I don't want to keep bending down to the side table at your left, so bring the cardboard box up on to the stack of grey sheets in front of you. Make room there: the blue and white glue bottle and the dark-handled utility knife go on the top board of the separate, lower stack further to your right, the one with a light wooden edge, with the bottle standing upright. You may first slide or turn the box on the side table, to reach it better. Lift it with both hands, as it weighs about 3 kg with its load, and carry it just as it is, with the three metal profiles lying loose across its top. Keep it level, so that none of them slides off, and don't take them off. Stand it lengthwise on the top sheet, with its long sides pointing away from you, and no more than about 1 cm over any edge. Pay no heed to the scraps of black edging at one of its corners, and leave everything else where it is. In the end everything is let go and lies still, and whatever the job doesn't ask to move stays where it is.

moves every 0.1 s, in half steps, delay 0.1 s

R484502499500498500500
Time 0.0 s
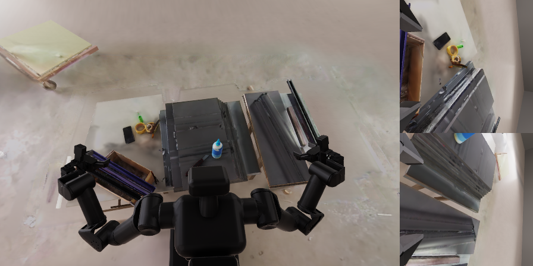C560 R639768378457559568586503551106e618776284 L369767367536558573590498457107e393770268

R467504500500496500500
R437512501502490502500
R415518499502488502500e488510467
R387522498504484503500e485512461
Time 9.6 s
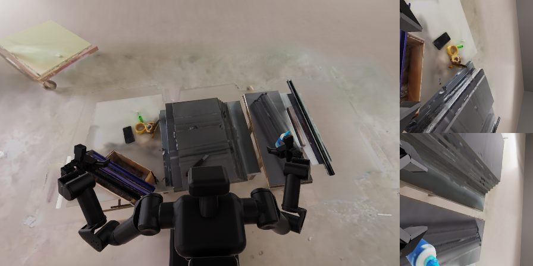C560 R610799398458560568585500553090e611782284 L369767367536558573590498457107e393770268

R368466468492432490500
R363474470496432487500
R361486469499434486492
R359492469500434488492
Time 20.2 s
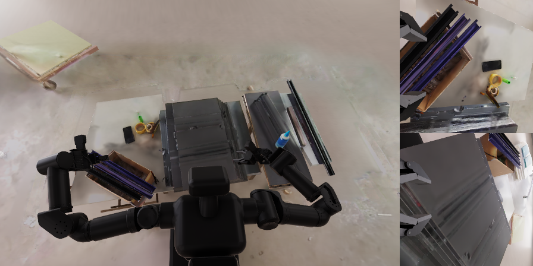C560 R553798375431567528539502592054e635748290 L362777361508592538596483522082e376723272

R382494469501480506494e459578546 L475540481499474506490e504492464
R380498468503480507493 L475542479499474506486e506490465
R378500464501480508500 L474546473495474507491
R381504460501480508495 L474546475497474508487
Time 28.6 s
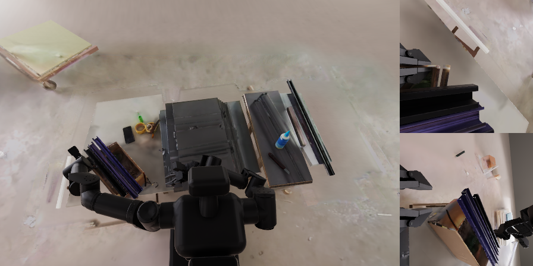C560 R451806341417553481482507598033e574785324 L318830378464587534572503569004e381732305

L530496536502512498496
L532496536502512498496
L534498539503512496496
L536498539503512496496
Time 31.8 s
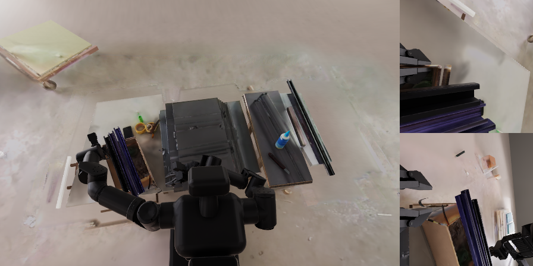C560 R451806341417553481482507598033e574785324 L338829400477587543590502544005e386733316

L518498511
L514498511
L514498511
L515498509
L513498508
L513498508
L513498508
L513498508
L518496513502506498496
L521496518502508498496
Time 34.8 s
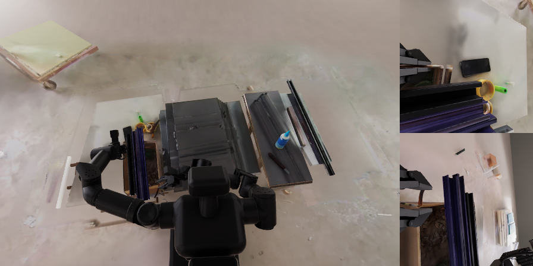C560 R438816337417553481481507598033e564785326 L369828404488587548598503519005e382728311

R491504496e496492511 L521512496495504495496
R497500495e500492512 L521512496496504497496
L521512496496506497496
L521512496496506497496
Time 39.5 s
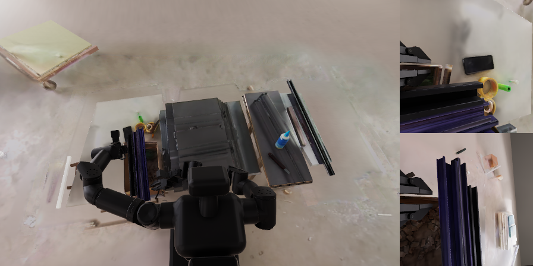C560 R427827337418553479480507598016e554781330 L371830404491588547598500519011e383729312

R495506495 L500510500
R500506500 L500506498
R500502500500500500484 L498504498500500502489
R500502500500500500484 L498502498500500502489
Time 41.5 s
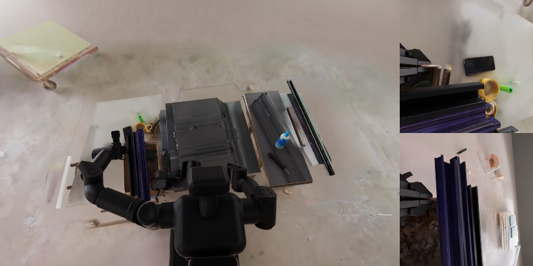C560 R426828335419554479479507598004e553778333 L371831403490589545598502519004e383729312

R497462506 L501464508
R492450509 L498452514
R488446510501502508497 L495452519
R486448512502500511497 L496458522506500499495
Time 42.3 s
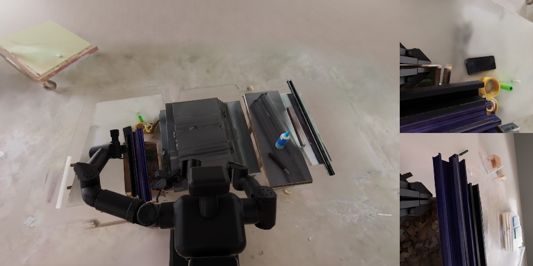C560 R428824335420556478480509598004e554777334 L371826401491590543598501518006e382727310

R484468507503500509497 L496480520506500499495
R484468507503500509497 L496480520
R487470504501500508497 L495484515
R488476500501500506497 L497490508
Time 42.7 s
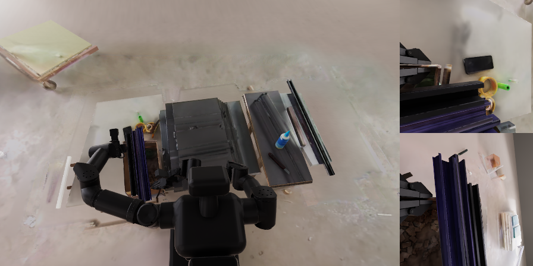C560 R427822336419555479480508598004e554777334 L371824403491589545598500518006e382727310

R492486497 L497496504
R496492499
R498494500
hold
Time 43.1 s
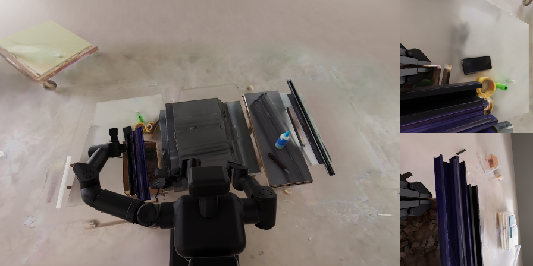C560 R426821336418554479480507598004e554777334 L371824403491589545598501518005e382726310

hold
hold
hold
R500492502 L502490500
R500484502 L500482502
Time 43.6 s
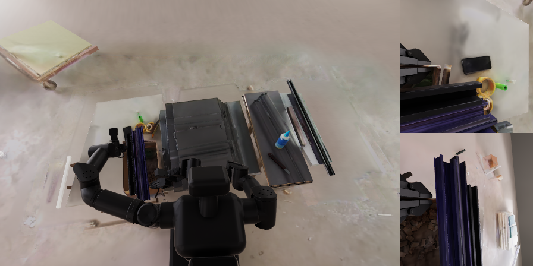C560 R426820336418553479480507598004e554777335 L371823403491589546598501518005e382726309

R500470502 L500468502
R501460504 L500458502
R501446506 L499442504
R501438508 L501432506
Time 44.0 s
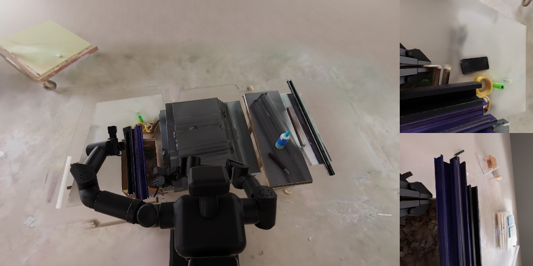C560 R426813336418553479479508598004e554775336 L371817403491589545598501518005e381724308

R500426510 L500420510
R498418512 L500412510
R498416514 L500408514
R497416518 L499408516
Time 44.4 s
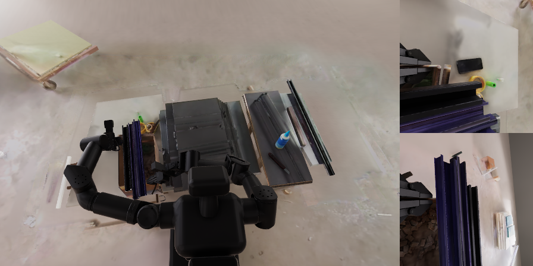C560 R426798337418553478480508598004e553770341 L370802405491589545598501518005e380720306

R498416522 L499408518
R500418524 L500406520
R504420525 L506406521
R510420526 L510408522
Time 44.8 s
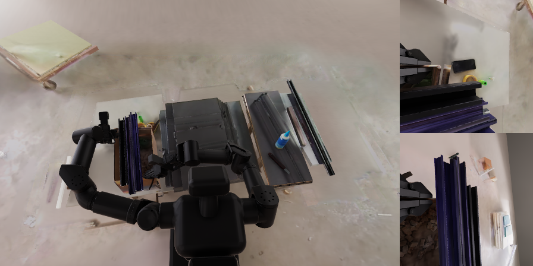C560 R425778340418553478479508597004e553755351 L370782407491589545598501518005e381714308

R527428529 L530416526
R543434532 L546422528
R563452532 L566442530
R574468531e572472515 L578458530
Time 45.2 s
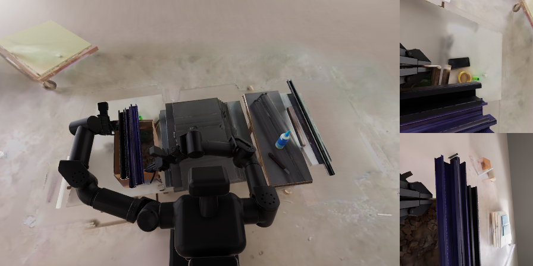C560 R433763344418553479479507598004e558747355 L377768412491589545598501519004e384710312

R582486529e584480509 L587478526
R584498529500504498497 L589488524
R587504526 L591498522e516484523
R587506526 L591502522500504500497e520484526
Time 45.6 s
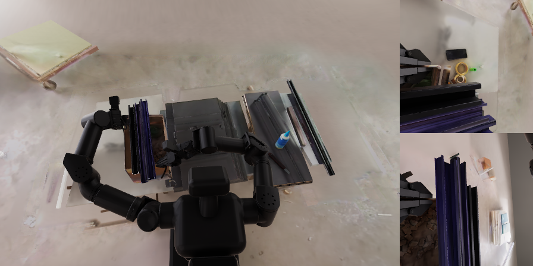C560 R449761349418553480480506598004e574744355 L394765417491588546598500519004e387707316

R587506526 L590498522
R587504526 L590498522
R587506526 L590502520
R585506523 L588504518498504500497
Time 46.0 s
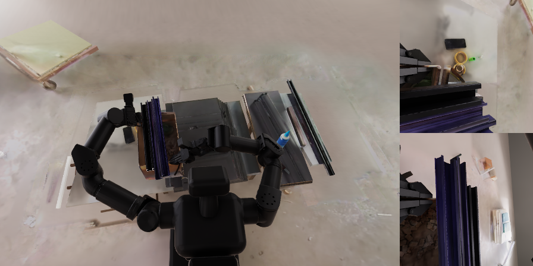C560 R466761353418553480480506598004e590743352 L412764422491588546598501518004e391705322

R585506523e576508463 L590502520
R587506524498504500497e575508456 L592502520
R587508524496506499497 L592502520
R587506524 L590502520
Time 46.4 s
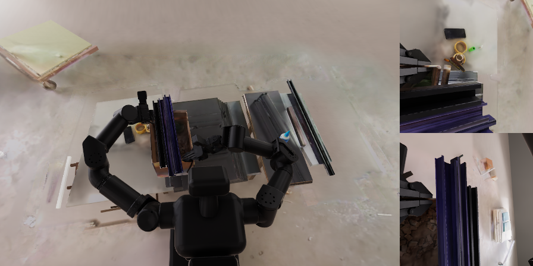C560 R483761356417553481481506598004e605743344 L429765426491588546599501517004e398704329

R589506524 L590500520
R589506524 L590500520500504500497
R587506524 L590500520
R587506526e553494442 L588500520
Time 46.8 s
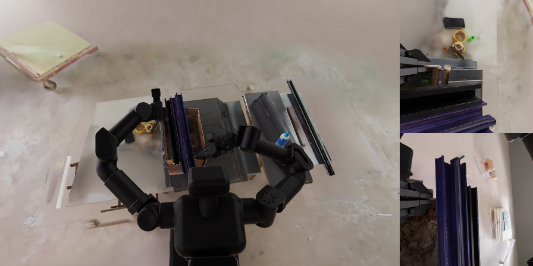C560 R500761360417553481481507598004e618740334 L447765430492588546599501516004e407703337

R587506526e549494442 L586502519
R587506524 L586502519
R579508522496506499497 L578502518
R571508521498506500497 L568502516
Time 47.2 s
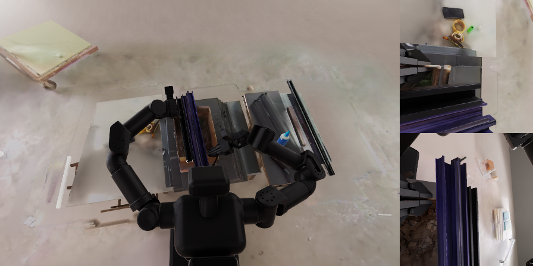C560 R516761364417553481482506598004e627738324 L464765434492588546599501515004e417703344

R558516518 L555510512
R548520515 L545516510
R529530509 L526528505
R517540505 L514534500
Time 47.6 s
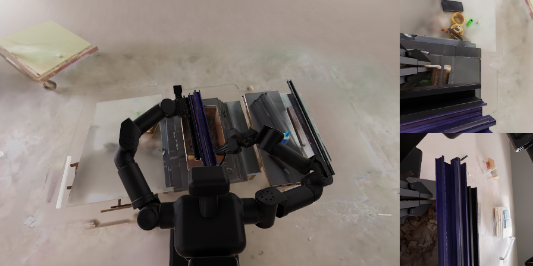C560 R524763366417553483483505598004e631736318 L472767436492588547599501515004e423704347

R509538504494502499497 L505534497
R508530501494502499497 L505528497
R506524501 L503522496
R506524501 L502520498
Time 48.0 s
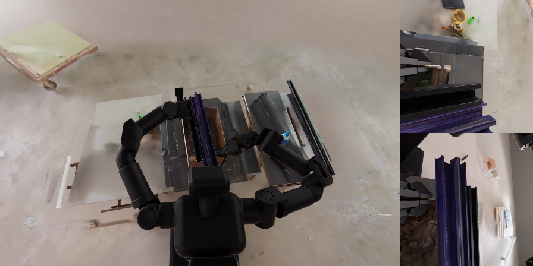C560 R525768366417553482483506598004e631737317 L472772436492588546599501516004e424706348

R506522501 L502518498
R506520503 L502516498
R506514503 L502510498
R506510501 L503506496
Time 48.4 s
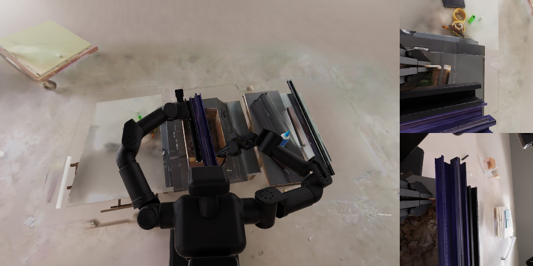C560 R525771367417553482483506598004e631738317 L472774436492588546599501516004e424707348

R506508501 L503504496
R504508501 L502504498
R506506501 L502504498
R506506501 L501502496
R504506501e498510498 L500502498
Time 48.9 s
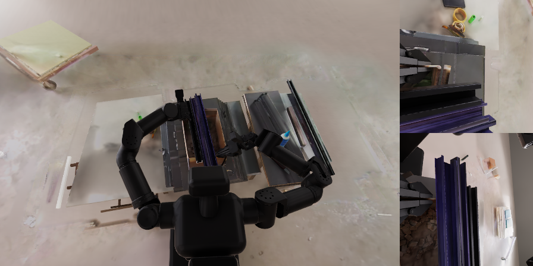C560 R525771366417553482483506598004e631738317 L472775436492588546599501516004e424707348

R504504501e498510498
R502504500
R502504502
R502504502
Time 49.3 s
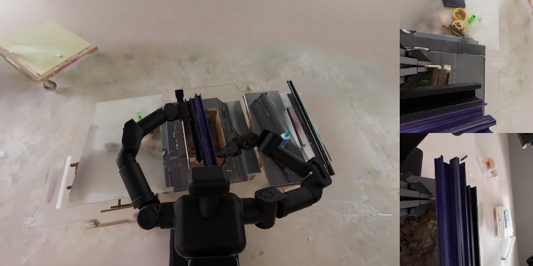C560 R525771366417553482483507598004e631739316 L473775436492588546599501516004e424707348

R502502502
R502502500
hold
R502506502 L500504500
R502508502 L500506500
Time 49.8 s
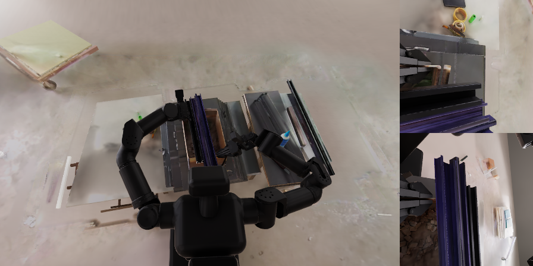C560 R525772366417553482483507598004e631740316 L473775436492588546599501515004e424707348

R502508500 L500508500
R502510500 L500510500
R502508500500502500522 L500510498500502502514
R502506500498502500522 L498510498500502502508
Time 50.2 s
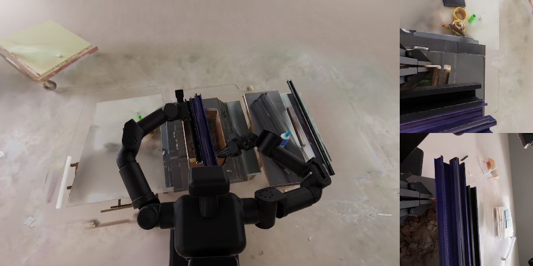C560 R525772367416552482483506598008e631740316 L473775437493588547599500515006e424707348

R504508499498500498517 L498510498
R502512498498500498505 L497512495
R504512499 L497512495
R504512499 L497514493
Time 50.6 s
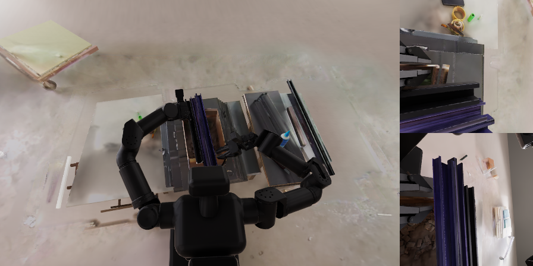C560 R525772367416552482483506598025e631740316 L473775437493588547599500515012e424707348

R502510498 L497512493
R502506498 L499510496
R516492503 L499494492
R530478505 L500478486
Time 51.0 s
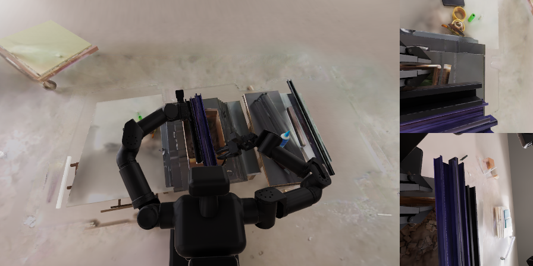C560 R526772366417553482483507598025e632739315 L473776436492588546599501514012e423707348

R545462512 L500456478
R554452516 L498440475
R568446520502502498518 L479434472502500498511
R576444520502502498517 L459432470502500498511
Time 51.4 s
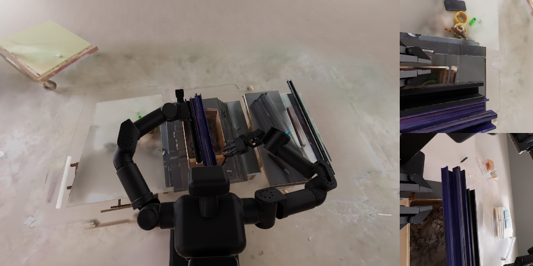C560 R537764368417553481483508598031e634734312 L472767430492588546599502514015e419703345

R562456517502502500519 L442436471500498498520
R542468514502502500510 L442438471502498498515e446488462
R519484505500500500506 L455454480502500498513e458496472
R506492503 L472470487500500498507
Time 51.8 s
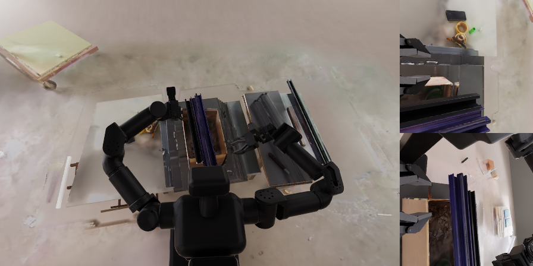C560 R546758371417553482484507598049e636730308 L461756424492588546599501514036e411700339

L487484494
L496490499
L500496500
hold
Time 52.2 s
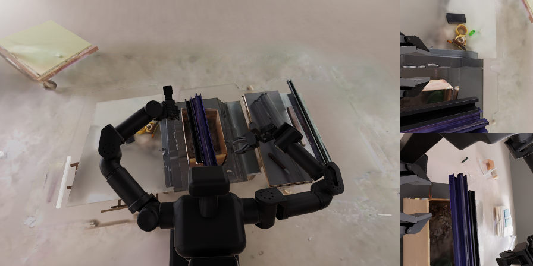C560 R546758371417553482484507598049e636730308 L460754424492589546599501515039e408700338

hold
hold
hold
hold
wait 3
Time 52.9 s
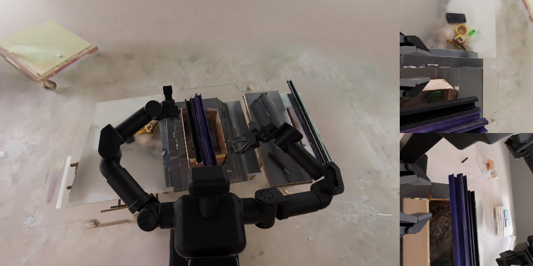C560 R546757371417553482483507598049e636730308 L460754424492588546599501515039e408699338

hold
hold
hold
hold
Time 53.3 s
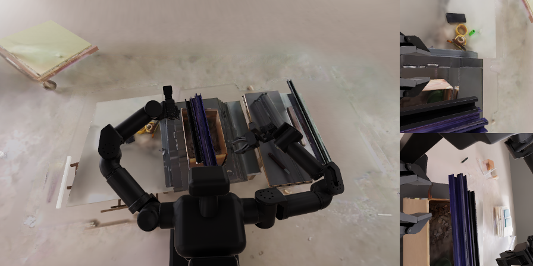C560 R546757371417553482483507598050e636730308 L460754424492588546599501515039e408699337

hold
hold
hold
hold
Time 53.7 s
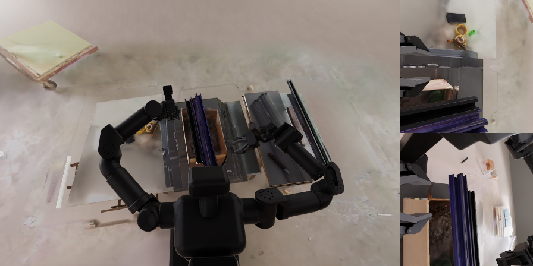C560 R546757371417553482483507598050e636730308 L460754424492588546599501515039e408699337

done
